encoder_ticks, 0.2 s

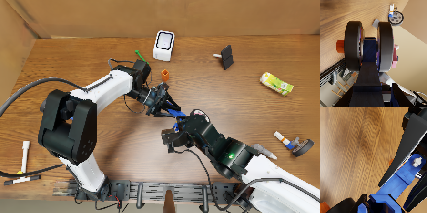R joints 49 61 31 -13 11 -68, 233 -31 155, 63 43 -64, 63 21 75, 20. L joints -20 112 74 -54 66 -30, 268 -13 156, -33 -86 -39, 37 -50 78, 31. Camera 42 6 748, 38 5 -92, 2 -100 -5
2607,2747,2406,1901,2170,1270,20,1825,3317,2887,1430,2803,1707,31

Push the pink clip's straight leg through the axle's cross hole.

2607,2746,2409,1902,2170,1270,0,1828,3334,2907,1419,2788,1714,30
